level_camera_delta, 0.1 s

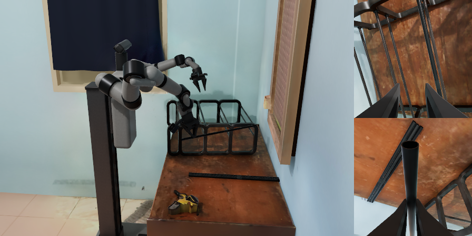R 83 665 1567, 29 95 12, -44 3 90, 10. L 154 551 2009, 27 91 -32, -92 34 20, 30. Camera 893, 0 34 94, 100 0 0

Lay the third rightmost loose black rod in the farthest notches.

R504474521497486498490 L503491483503504499500
